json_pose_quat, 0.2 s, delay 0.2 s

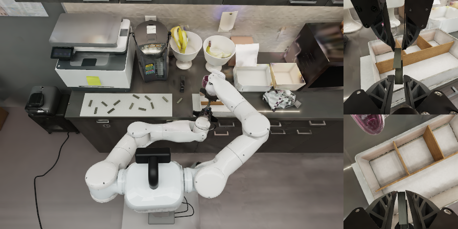R 525 -322 96, 23 -11 -97, -43 -90 0, 12. L 462 -298 80, 78 -33 -54, -39 -92 0, 14. Camera -158 -44 1167, 48 -3 -88, -3 -100 2
{"right": {"position": [0.525, -0.322, 0.096], "rotation": [0.028, 0.967, -0.217, 0.127], "gripper": 0.012}, "left": {"position": [0.462, -0.298, 0.080], "rotation": [0.095, 0.859, -0.172, 0.473], "gripper": 0.014}}

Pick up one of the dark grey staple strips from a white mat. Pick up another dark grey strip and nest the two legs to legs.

{"right": {"rotation": [0.028, 0.968, -0.217, 0.126], "gripper": 0.008}, "left": {"position": [0.466, -0.303, 0.087], "rotation": [0.094, 0.860, -0.173, 0.471], "gripper": 0.009}}
